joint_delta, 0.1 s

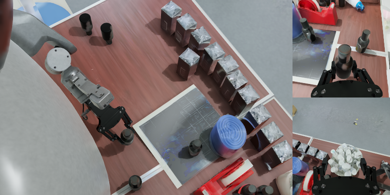R joints -1 8 26 -115 -26 52 61, 467 -327 315, 79 23 -57, 27 -96 -2, 69. L joints -6 55 71 -93 -21 -18 -16, 212 62 90, 23 -86 -46, -97 -25 -1, 32. Camera 125 -184 974, 20 32 -93, 85 -53 0

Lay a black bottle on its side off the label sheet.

L522524486440471578575468
